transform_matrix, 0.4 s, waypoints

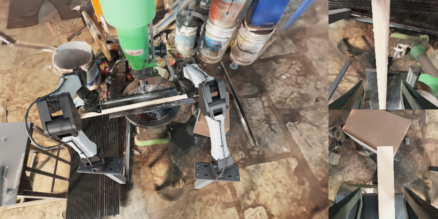R 430 -177 29, 12 -39 -91, -96 -27 -1, 55. L 278 334 70, 3 -17 -98, 96 28 -2, 50. Camera -172 -37 901, 48 3 -88, 6 -100 0
right matrix: 0.243 -0.963 0.118 0.430 -0.880 -0.270 -0.392 -0.177 0.409 -0.008 -0.912 0.029; gripper: 0.055
left matrix: -0.276 0.961 0.026 0.278 0.945 0.276 -0.173 0.334 -0.174 -0.023 -0.984 0.070; gripper: 0.050

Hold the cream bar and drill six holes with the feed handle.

right matrix: 0.351 -0.918 0.182 0.418 -0.852 -0.394 -0.346 -0.191 0.389 -0.033 -0.921 0.088
left matrix: -0.276 0.961 0.026 0.278 0.945 0.276 -0.173 0.334 -0.174 -0.023 -0.985 0.059
